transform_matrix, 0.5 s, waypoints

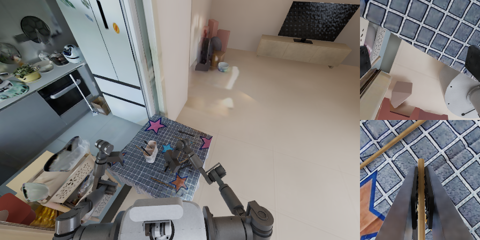R 444 35 77, -23 39 -89, 88 47 -2, 5. L 478 435 161, 0 0 -100, -1 -100 0, 94. Camera -47 -66 1257, 67 -3 -74, -5 -100 -1
right matrix: -0.409 0.884 -0.226 0.444 0.791 0.467 0.395 0.035 0.455 -0.017 -0.891 0.077; gripper: 0.005
left matrix: 1.000 -0.007 0.002 0.478 -0.007 -1.000 -0.004 0.435 0.002 0.004 -1.000 0.161; gripper: 0.094

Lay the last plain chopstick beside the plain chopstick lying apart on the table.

right matrix: 0.277 0.950 0.147 0.433 0.850 -0.313 0.423 0.119 0.448 0.008 -0.894 0.066; gripper: 0.000
left matrix: 1.000 -0.007 0.003 0.478 -0.007 -1.000 -0.005 0.435 0.003 0.005 -1.000 0.161
